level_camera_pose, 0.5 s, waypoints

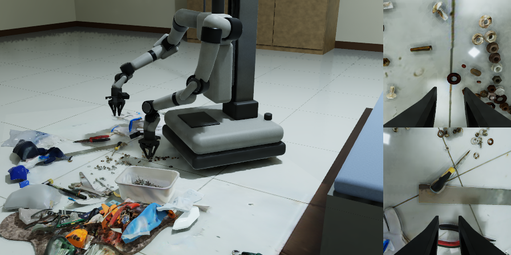R -391 697 2119, 1 94 -33, -81 -18 -56, 22. L -204 846 1915, -1 100 -1, 52 1 86, 30. Base. Camera 879, 0 34 94, 100 0 0
R402674780501594467419482444022 L449711729499600499552501586030 B500500500

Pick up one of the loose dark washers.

R405674781508596474430487430023 L449712729500600500551501586030
